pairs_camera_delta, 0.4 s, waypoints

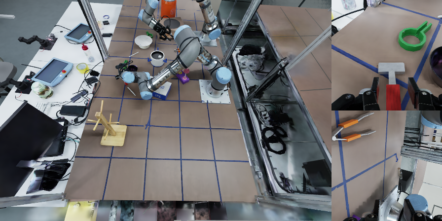R 49 -661 1288, 81 49 32, 55 -44 -71, 37. L -377 -314 1224, -41 -29 87, 87 -41 27, 44. Camera 1014, 5 -47 -88

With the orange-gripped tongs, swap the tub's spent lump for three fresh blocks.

R: position x=+0 y=+0 z=+0 rotation rx=+0.0 ry=+0.0 rz=-0.1 grip=-1 | L: position x=+0 y=-5 z=-8 rotation rx=+0.0 ry=-0.2 rz=+0.1 grip=-1
